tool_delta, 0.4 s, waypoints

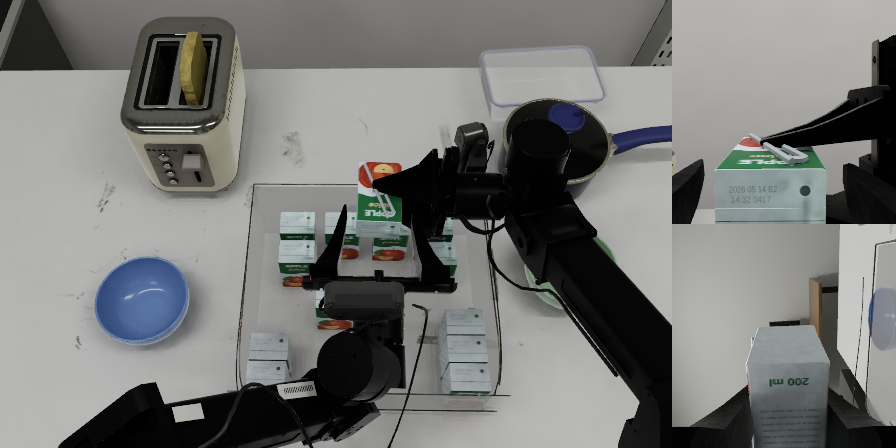R 45 641 408, -100 1 3, 0 100 -4, 35. L 42 635 372, 3 -27 96, 100 -1 -3, 77. Camera 898, -1 87 50, 100 1 0

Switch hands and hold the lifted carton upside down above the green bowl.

R509494492500500488490 L499499493500493503504
